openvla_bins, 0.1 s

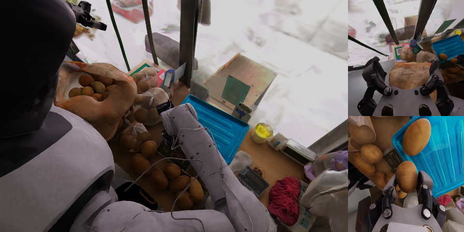R 19 76 874, 0 27 96, 91 -39 10, 51. L -287 -370 786, 66 -11 75, 61 67 -43, 120. Camera 958, 0 -53 -85

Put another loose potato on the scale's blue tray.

132 124 128 128 130 129 21 128 128 128 128 128 128 255
